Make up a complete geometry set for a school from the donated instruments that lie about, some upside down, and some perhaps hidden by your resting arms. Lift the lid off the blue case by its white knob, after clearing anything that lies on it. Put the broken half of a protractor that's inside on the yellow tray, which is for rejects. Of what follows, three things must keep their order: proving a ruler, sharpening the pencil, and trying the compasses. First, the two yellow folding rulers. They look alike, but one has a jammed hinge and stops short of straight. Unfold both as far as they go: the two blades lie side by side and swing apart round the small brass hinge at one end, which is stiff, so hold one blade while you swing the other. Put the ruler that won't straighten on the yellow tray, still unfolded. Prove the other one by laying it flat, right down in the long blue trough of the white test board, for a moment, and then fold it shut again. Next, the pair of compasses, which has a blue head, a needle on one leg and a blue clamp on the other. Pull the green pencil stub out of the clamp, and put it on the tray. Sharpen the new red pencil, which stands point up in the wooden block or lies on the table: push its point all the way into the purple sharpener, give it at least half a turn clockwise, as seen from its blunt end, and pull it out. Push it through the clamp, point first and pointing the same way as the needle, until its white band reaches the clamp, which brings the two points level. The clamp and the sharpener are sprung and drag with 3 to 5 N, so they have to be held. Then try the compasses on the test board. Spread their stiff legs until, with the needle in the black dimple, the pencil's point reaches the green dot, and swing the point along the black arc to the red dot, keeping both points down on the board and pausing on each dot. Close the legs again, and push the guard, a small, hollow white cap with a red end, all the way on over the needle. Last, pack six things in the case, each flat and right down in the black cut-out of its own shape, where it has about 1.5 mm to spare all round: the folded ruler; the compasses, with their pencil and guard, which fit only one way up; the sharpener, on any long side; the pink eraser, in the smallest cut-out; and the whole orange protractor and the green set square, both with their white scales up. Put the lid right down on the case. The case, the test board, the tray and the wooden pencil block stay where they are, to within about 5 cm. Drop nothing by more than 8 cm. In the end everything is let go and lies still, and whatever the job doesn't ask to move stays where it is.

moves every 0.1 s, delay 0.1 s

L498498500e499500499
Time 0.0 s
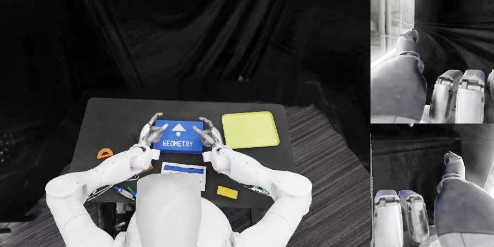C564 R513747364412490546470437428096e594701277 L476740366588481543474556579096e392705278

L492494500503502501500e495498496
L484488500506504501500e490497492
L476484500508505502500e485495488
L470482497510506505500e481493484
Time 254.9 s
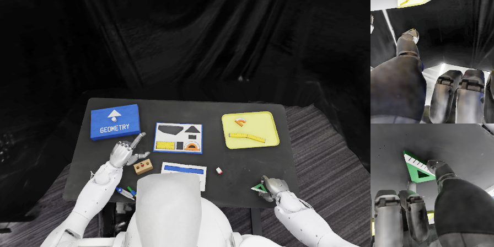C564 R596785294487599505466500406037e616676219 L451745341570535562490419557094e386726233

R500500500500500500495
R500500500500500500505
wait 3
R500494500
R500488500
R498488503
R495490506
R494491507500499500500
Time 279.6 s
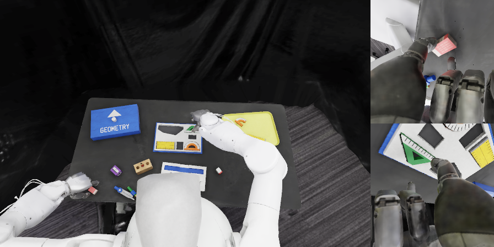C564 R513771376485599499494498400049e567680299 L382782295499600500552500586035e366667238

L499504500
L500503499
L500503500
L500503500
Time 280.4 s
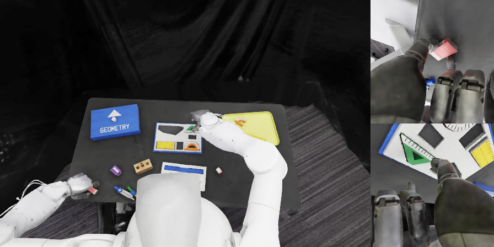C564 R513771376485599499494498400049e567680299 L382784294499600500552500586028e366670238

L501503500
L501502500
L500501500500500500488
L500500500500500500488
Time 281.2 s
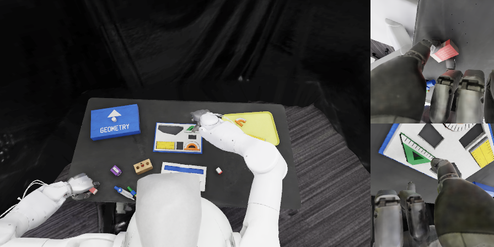C564 R513771376485599499494498400049e567680299 L382785294499600500552500586021e366670238

hold
hold
hold
hold
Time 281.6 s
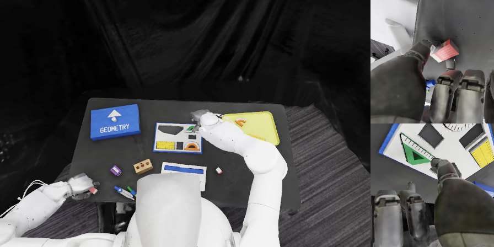C564 R513771376485599499494498400049e567680299 L382785294499600500552500585021e366670238

hold
R497497497497500502505 L500497500
R493494493495500504505 L500495500
R491492492495500505500 L500494501
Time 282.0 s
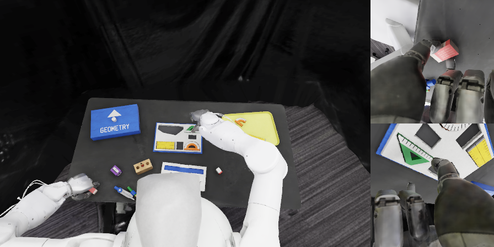C564 R512770375483598496494495400052e567679299 L382785294499600500552500586021e366669239

R491492493494499506500 L500493501
R493494494495499505500 L500495501
R495495495496500503500 L502492502500500499500
R494495495496500503500 L505489502501499498500
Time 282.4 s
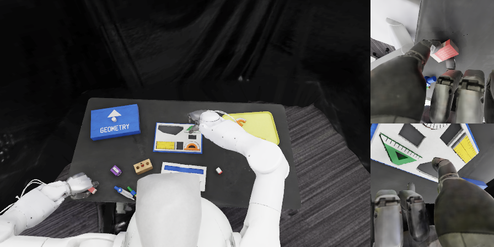C564 R508767372476596488495487401053e568678299 L383782294500600500552500586021e367666240

R493494495496500504500 L506488502501499497500
R494494494495500504500 L506487503501499497500
R494495494495499504500 L506487503501499497500
R494495495496499504500 L505488503
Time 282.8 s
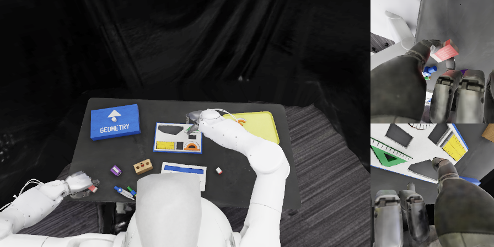C564 R506765369471594481497479402053e569678299 L385777295504600502550497586021e368661241

R496496497497500503500 L504492501500500498500
R496497496497500503500 L507494503501499497500
R494496495496500503500 L510493504502499496500
R494496495496500503500 L511492504502499495500
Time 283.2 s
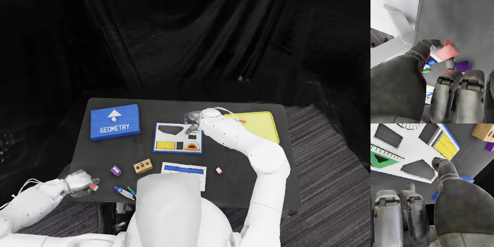C564 R503763367467591476498474403053e569678299 L388773297508600503549493587021e368659241

R494496495496499504500 L511493504501498494500
R494496494496499504500 L511493504502498495500e498503494
R494496494496500503500 L511493504502499495500
R495496495496500503500 L509494505501499496500
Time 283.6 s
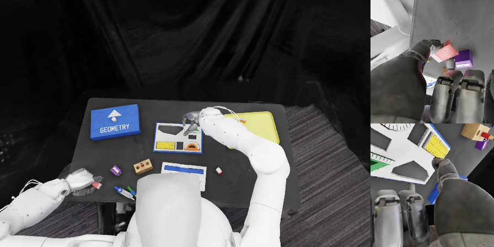C564 R501761365462588470500468405053e569678299 L393770298516599506546487588021e368659240

R495497496497500503500 L510494504501499496500
R494497495496500504500 L511493504502498495500
R494497494495499504500 L511493504502498494500
R494497494496499504500 L511493504502499494500
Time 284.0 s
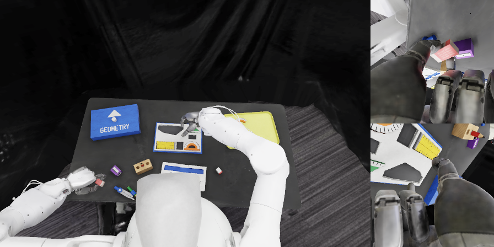C564 R499759363458584465502462407053e569678299 L397767300523597509543482589021e368659239

R493496494496500504500 L512494504502499495500
R494497495496500503500 L512494504501498495500
R495498496497500503500 L509495504501499496500
R495498495496500503500 L509495504501499496500e498506493
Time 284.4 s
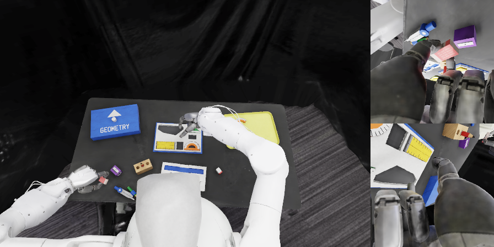C564 R496758360454579460505457410053e569679299 L402765302530595512539477589021e368660238

R494497494495499503500 L511494504502498495500e498507493
R493497494496499504500 L512494505502498494500
R493497494496500504500 L512494505502498494500
R494497494495500504500 L513494504502499494500
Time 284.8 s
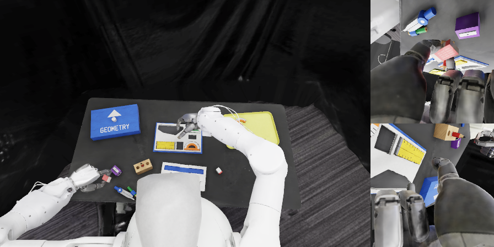C564 R493756358450574455508452413053e568680299 L406762304536592515534471589021e367663236

R494498495496499504500 L512494504502499495500
R495499496497499503500 L508496503501499497500
R495498496497500503500 L508496504501499496500
R494497495496500503500 L511495505502498495500
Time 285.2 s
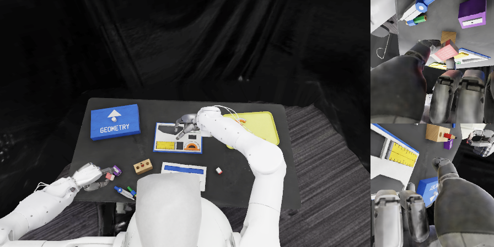C564 R491755356447569450511447416053e568681299 L410760306542589518531467589021e367664236

R494498494495500504500 L512495505502498494500
R493498494495500504500 L512495505501498494500
R493497494496499504500 L513495504502499494500
R493497494496499504500 L512495504502498495500
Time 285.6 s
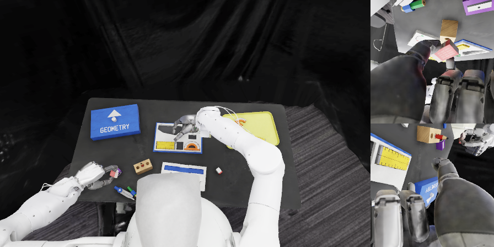C564 R489754353444562445514442420053e567682299 L416758308549584522525462589021e366667235

R496499496497500502500 L507497503501499497500
R496499496497500503500 L507497504501499496500e499509496
R494498495496500504500 L511495504502498495500
R493498494495500504500 L513494505502498494500
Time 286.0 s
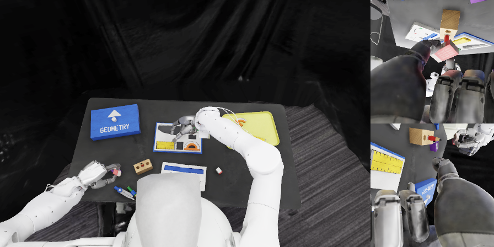C564 R486753351441556442517438423053e567683299 L419757310554581525521459589021e366671234

R493498494495499504500 L513496505501499494500
R493498494496499504500 L513496505502499494500
R493498494496500504500 L512495504502498494500
R493498494495500504500 L512495505502498495500
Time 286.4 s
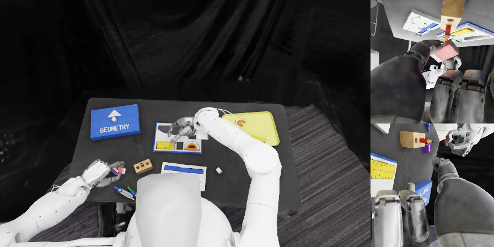C564 R484752349439549438521434428053e565685299 L425755312560575528515455588021e366675234

R493499494495499504500 L512496505502498495500
R493499493495499504500 L513496505502498494500
R493498493495500504500 L513496505502498494500
R493498494496500504500 L513496505502498494500
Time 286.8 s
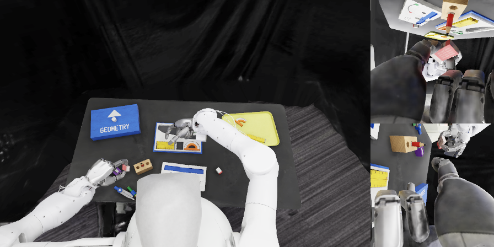C564 R481751346436540434526430433053e564687299 L430753314565569533508451587021e366680234

R494499494496500504500 L512496505502498494500
R493499494495499504500 L512496505502498494500
R493500494495499504500 L512497505502498494500
R492500494495500505500 L512497505502498494500
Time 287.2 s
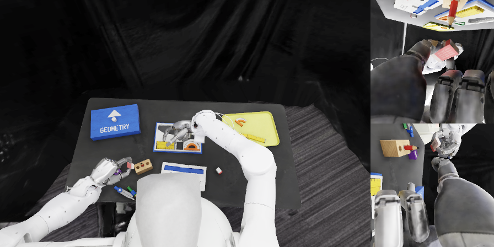C564 R478751343435532431530427438053e563689299 L436752316570562537501448585021e366685234

R493500494495500504500 L513497505502498494500
R493499493495499504500 L513497505502498494500
R494499494496500504500 L511497505501499495500
R493500494496500504500 L511498505501499495500
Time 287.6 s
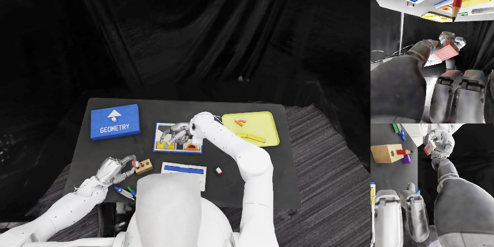C564 R475750341433522429535425444053e561692299 L441750318574554540494446584021e368692233

R493500494495500504500 L513498505502498494500
R493500494495499504500 L513498505502498494500
R494501495496499504500 L512499505502498495500
R493500495496500504500 L510499504502498495500
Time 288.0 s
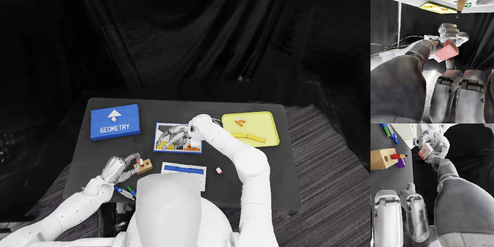C564 R472750338433513427540423449053e559695298 L446750321577547543488444582021e370699234

R494500495496500503500 L509499503501499495500
R496500496497500502500 L508499503501499496500
R496500496498500502500 L507499503501499497500
R496501496498499503500 L507499503501499497500
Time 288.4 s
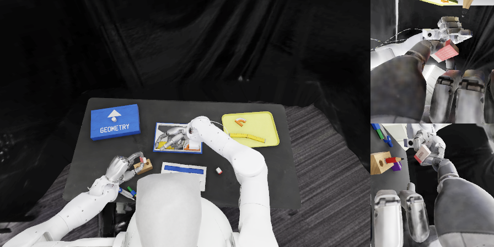C564 R470750336432507427543423453053e558697298 L450749322579541546482444581021e372705233

R496500496497499503500 L507499503501499497500e507516492
R497500497497500502500 L506499502501499497500e508516491
R497501498 L505500501
R497501497498500501500 L505499502501499498500
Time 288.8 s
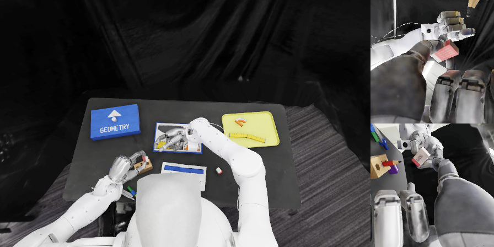C564 R469750335433502426546422456053e556699297 L453749323580537547479443580021e374710232

R497500498 L504500502
R498500498499500501500 L503500501501499498500e507512493
R498500498499500502500 L503499501e508513491
R498500498 L504500500500500498500
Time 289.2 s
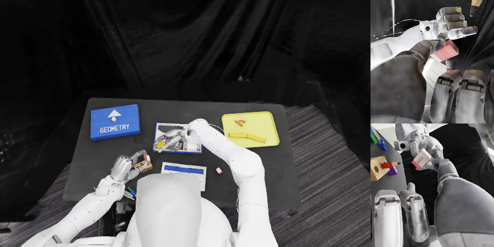C564 R468750334433499426547422458053e556699297 L454749324580534549476443578021e377714230

R498500498498500501500e496497502 L503500501
R498500499e495497502 L503500501
R498500499499499501500 L503500501501500499500
R499500498 L503500502501499498500e509512492
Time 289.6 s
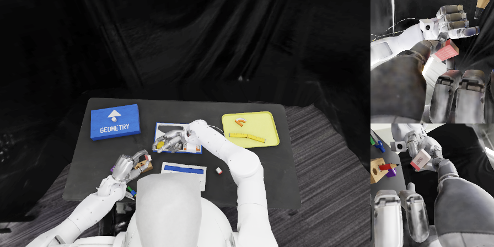C564 R467750333433497426548422460053e555699298 L456749324581532549475443578021e378717229

R498501497499500501500 L503499502e509513491
R498501499 L503500500500500498500
R498500499499500501500 L503500501
R498500499 L503500501500499499500
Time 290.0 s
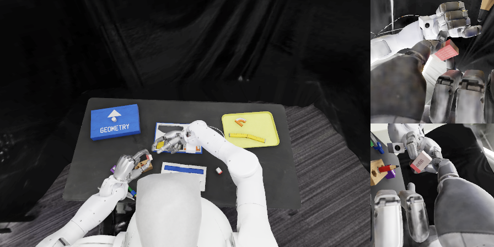C564 R467750333433495426549422461053e554700297 L457749325581530550473443578021e381720227

R499500498499500501500 L503500501
Le505506495
Le505505495
hold
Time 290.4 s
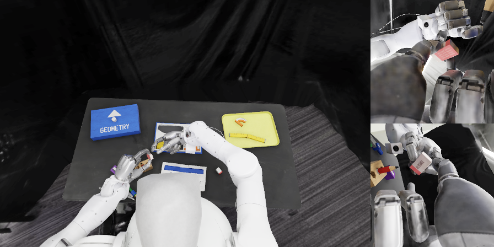C564 R466750332433494426550422462053e554700297 L458749326581529551472443577021e383722226

hold
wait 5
R497500498500500501494
R495500496500500501494
R495500495
